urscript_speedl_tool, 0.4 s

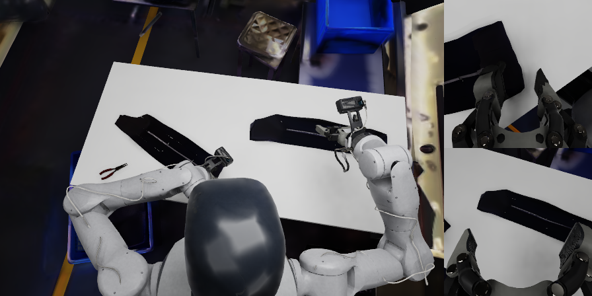R 359 837 386, -19 65 74, 98 5 21, 118. L -33 1072 264, 30 92 25, 63 0 -78, 39. Camera 1144, -1 94 34, 100 1 0

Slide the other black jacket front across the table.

speedl(in_tool([-0.083, 0.116, 0.031, -0.34, -0.47, 0.45]), a=5) # right
rq_move(50) # right
speedl(in_tool([0.083, -0.016, 0.030, 0.11, 0.05, -0.24]), a=5) # left
rq_move(170) # left
